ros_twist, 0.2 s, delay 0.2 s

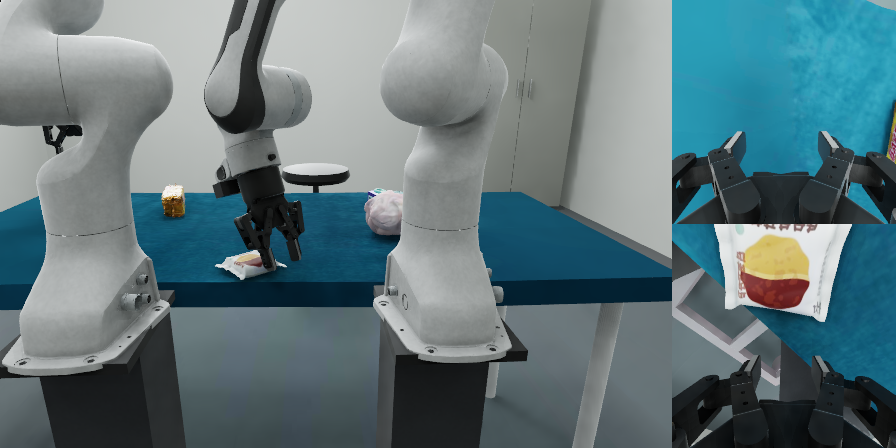R 115 -9 47, -24 -26 -93, 72 -69 1, 50. L 607 558 151, 0 0 -100, 23 -97 0, 70. Camera -626 -64 339, 95 -5 -30, -5 -100 0

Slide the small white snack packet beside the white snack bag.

right_twist: {linear: {x: 0.043, y: 0.040, z: 0.001}, angular: {x: 0.00, y: 0.00, z: 0.00}}
right_gripper: {position: 0.050}
left_twist: {linear: {x: 0.000, y: 0.000, z: 0.000}, angular: {x: 0.00, y: 0.00, z: 0.00}}
left_gripper: {position: 0.070}
